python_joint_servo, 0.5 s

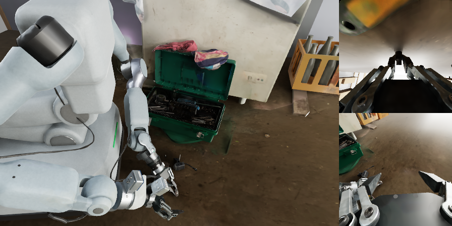R joints -120 54 43 113 29 -4 -10, 293 -335 223, 78 20 -60, 25 -97 1, 101. L joints 40 -83 69 -65 129 -1 34, 300 -201 17, 52 -52 -68, 70 72 -2, 19. Camera 232 -705 953, 6 75 -66, 100 -8 0
right.servo_j([-2.089, 0.946, 0.750, 1.969, 0.509, -0.065, -0.168])
right.gripper.move(0.101)
left.servo_j([0.703, -1.441, 1.200, -1.134, 2.247, -0.021, 0.587])
left.gripper.move(0.019)

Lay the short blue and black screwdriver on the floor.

left.gripper.move(0.040)
